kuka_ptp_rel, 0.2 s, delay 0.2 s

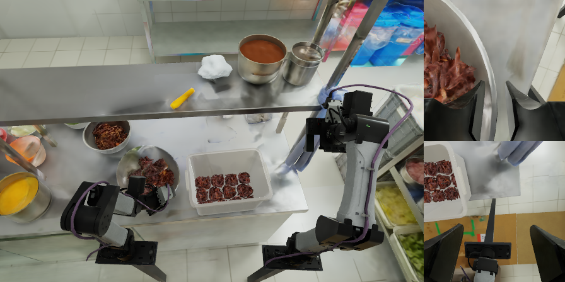R joints -10 85 111 -87 -6 -9, 277 -339 451, 51 1 -86, 0 -100 -2, 87. L joints -6 87 9 19 33 52, 208 208 77, 37 -59 -72, -90 -42 -12, 26. Camera -162 16 1117, 56 -1 -83, 2 -100 3

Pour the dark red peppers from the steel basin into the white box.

L: PTP_REL {A1 -1.79, A2 0.49, A3 1.78, A4 -3.37, A5 -2.99, A6 1.07}
L: GRIP(26.0)
